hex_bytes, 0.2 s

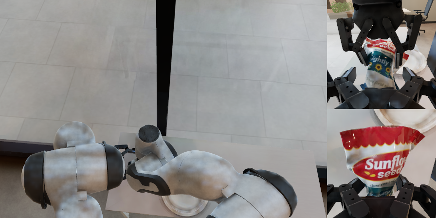R -61 1095 340, -9 100 0, -4 0 -100, 59. L -100 1091 342, 94 33 5, 3 6 -100, 85. Camera 1240, 2 87 49, 100 -2 0

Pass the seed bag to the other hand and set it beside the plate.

800800800800800800C648028018398057FA7FC003
